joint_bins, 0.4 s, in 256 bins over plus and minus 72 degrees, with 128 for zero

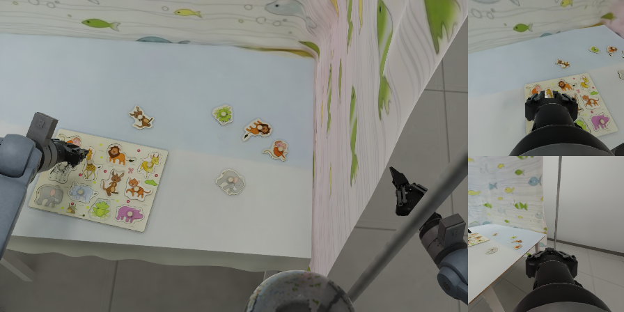R joints -36 13 -35 108 65 17 11, 518 -253 118, 86 40 -31, 42 -91 -1, 0. L joints 22 -15 23 -79 -60 41 23, 541 484 48, 47 -17 -86, -34 -94 0, 27. Camera -64 61 1425, 41 3 -91, 8 -100 0

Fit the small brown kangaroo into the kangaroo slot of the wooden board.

128 128 128 128 128 128 128 0 93 111 162 139 129 128 130 66
